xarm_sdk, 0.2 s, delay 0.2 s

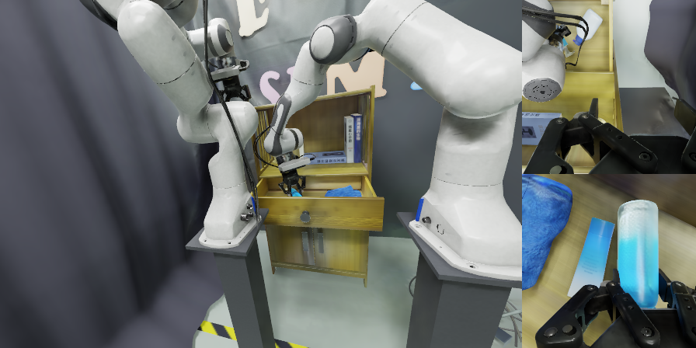R 316 136 -66, -22 -24 -95, -48 87 -11, 44. L 342 381 371, 15 0 -99, 0 100 0, 88. Camera -524 -5 348, 89 33 -30, 30 -94 -14
right.set_servo_cartesian([316.0, 135.7, -66.3, -173.4, -17.6, -153.2])
right.set_gripper_position(428)
left.set_servo_cartesian([341.8, 381.2, 371.0, 179.9, 8.4, -179.9])
left.set_gripper_position(850)

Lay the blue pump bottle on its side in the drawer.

right.set_servo_cartesian([316.9, 142.4, -108.0, -175.9, -22.5, -154.4])
right.set_gripper_position(42)
left.set_servo_cartesian([341.8, 381.3, 371.0, 179.8, 8.3, -179.9])
